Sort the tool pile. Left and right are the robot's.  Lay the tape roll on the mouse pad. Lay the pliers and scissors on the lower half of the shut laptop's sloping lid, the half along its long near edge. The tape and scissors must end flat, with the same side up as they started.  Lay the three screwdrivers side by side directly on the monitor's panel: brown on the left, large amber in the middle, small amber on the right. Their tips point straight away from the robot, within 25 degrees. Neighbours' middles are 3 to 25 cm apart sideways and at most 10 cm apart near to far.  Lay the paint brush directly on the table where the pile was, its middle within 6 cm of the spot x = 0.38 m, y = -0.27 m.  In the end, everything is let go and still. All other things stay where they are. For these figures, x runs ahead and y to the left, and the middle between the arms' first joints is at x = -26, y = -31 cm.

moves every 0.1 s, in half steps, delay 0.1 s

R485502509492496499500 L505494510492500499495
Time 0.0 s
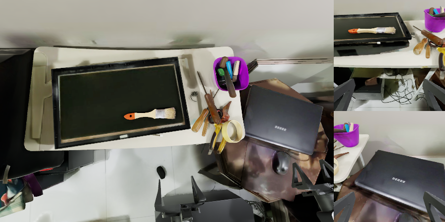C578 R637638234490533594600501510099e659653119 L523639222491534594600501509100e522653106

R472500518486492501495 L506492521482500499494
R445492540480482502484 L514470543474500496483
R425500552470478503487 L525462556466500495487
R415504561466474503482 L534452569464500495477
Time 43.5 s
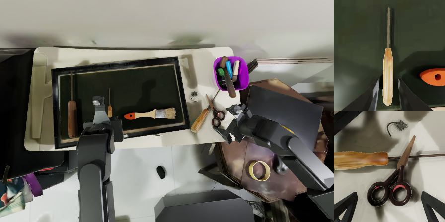C578 R569656272451579537561502579093e647603200 L469646268497588547600499508029e476592168

R494516500
R494520500
R492522497
R492524495
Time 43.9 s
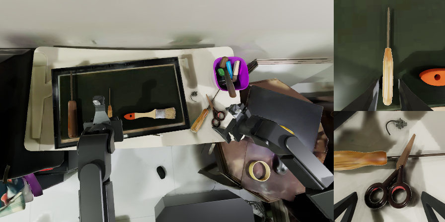C578 R569658273451579537561501579093e646603200 L470645268497588547600499508029e476592168

R494524496
R492526495
R492526495
R493526493
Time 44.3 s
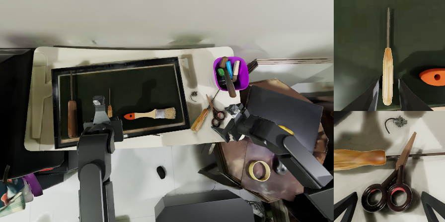C578 R569660273451578537561501579093e645603200 L470645268497588547600499508029e476592168

R494524496
R494528496499498494500
R500500500500500500500
R500500500
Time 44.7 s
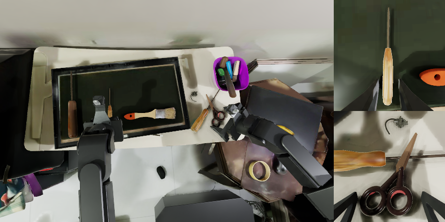C578 R568660274450578538561500579093e644603201 L470645268497588547600499508029e476592168

hold
R492504495
R494504496500498500495
R496504496500498500495
R496504498500500498490
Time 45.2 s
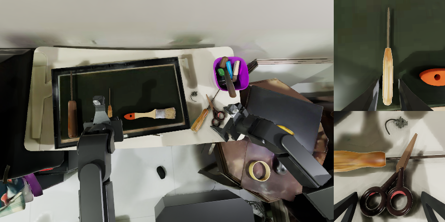C578 R568660274450578538561500580090e644603201 L470645268497588547600499508029e476592168

R496504498500500498490
R492502495500498500490
R494502496500498500490
R494502498500500500490
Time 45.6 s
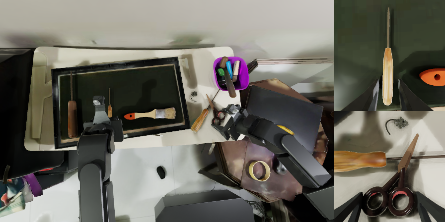C578 R568660274450578538560500580074e644603201 L470645268497588547600499508029e476592168

R494502498500500500490
R494504496500498500490
R494504496500498500495
R496504496500500500495
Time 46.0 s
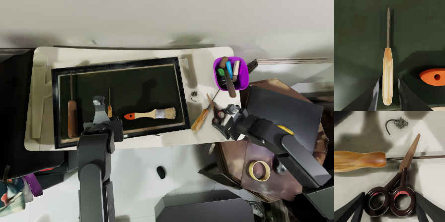C578 R568660274450578538560500580070e644603201 L470645268497588547600499508029e476592168

R501490486498500498495 L500480496
R504476472498498498505 L501460492
R509454459 L501444492
R516440451 L491440489
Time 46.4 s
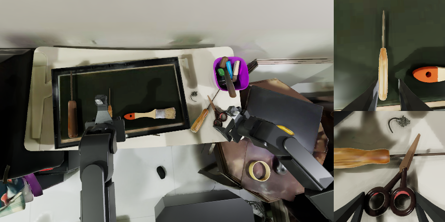C578 R570658271452580537561499580070e647604200 L471642267497588546600500508029e475591167

R508444456503496506500 L489440489
R499452466503496506500 L493438491
R492474477 L494452498
R493490487 L494468503
